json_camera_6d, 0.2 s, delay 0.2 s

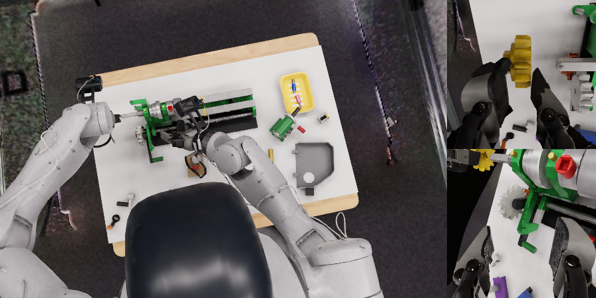R -151 -51 1223, -77 -27 58, 64 -35 68, 58. L -337 -83 1244, -9 -7 99, 98 -16 8, 17. Camera 1361, 0 -15 -99
{"right": {"position": [-0.151, -0.051, 1.223], "rotation": [-0.025, -0.896, -0.443, 0.642, -0.354, 0.679], "gripper": 0.058}, "left": {"position": [-0.337, -0.083, 1.244], "rotation": [-0.158, -0.984, -0.085, 0.983, -0.164, 0.079], "gripper": 0.017}}

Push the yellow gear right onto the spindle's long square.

{"right": {"position": [-0.151, -0.051, 1.223], "rotation": [-0.026, -0.896, -0.443, 0.642, -0.354, 0.680], "gripper": 0.058}, "left": {"position": [-0.324, -0.085, 1.244], "rotation": [-0.149, -0.986, -0.075, 0.985, -0.155, 0.079], "gripper": 0.000}}
